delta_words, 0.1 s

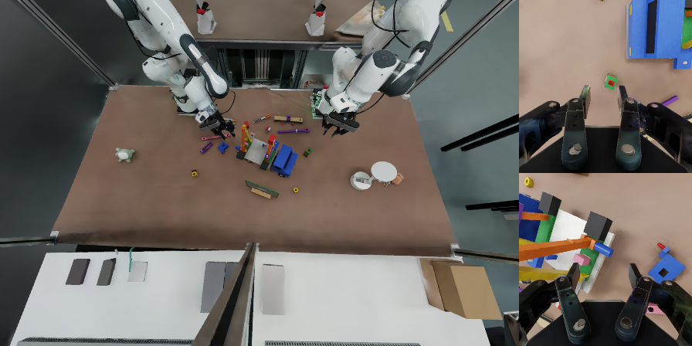R -184 886 527, 43 84 -35, -89 45 -1, 66. L 341 701 436, -11 98 -14, -89 -3 45, 32. Camera 1053, 0 95 31, 100 0 0

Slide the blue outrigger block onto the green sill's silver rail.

R left 12 down 8 away 15 tipnear 3 ccw 9 tipleft 8 close 1 L right 11 up 13 near 18 tipnear 2 ccw 1 tipright 1
